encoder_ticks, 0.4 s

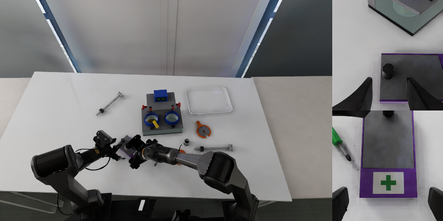R joints 67 118 -78 -11 26 20, 235 140 49, 30 40 -87, 80 -60 0, 92. L joints 24 98 -15 73 -50 -21, 282 255 56, 65 -48 -58, -60 -80 -1, 40. Camera -107 9 960, 55 1 -84, 4 -100 1
2810,3387,1163,1918,2339,2277,92,2322,3162,1876,2878,1477,1806,40

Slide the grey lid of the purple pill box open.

2810,3387,1163,1918,2339,2277,92,2318,3173,1868,2867,1467,1812,39
